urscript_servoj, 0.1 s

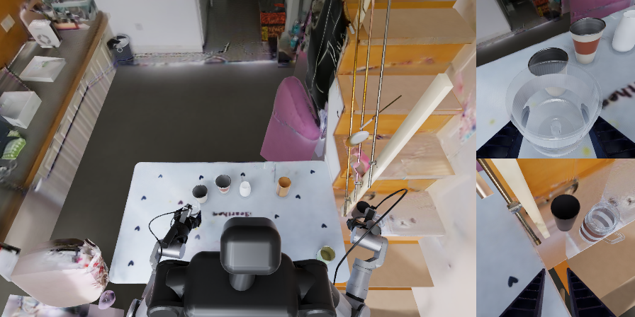R joints 6 -32 -36 -108 -37 74 -81, 324 -560 144, 57 -26 -78, -49 -87 -6, 31. L joints 12 28 -6 -111 31 23 108, 420 251 109, 87 -23 -44, -33 -93 -17, 72. Camera -125 -9 1427, 54 2 -84, 0 -100 -2
servoj([0.0993, -0.5517, -0.6309, -1.8909, -0.6383, 1.2848, -1.4160]) # right
rq_move(180) # right
servoj([0.2141, 0.4896, -0.1051, -1.9357, 0.5392, 0.4007, 1.8886]) # left
rq_move(77) # left

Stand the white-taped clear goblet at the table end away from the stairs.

servoj([0.0237, -0.5881, -0.6737, -1.7129, -0.5483, 1.2385, -1.3902]) # right
rq_move(177) # right
servoj([0.2092, 0.4563, 0.0030, -1.8532, 0.5471, 0.3663, 1.8481]) # left
rq_move(179) # left
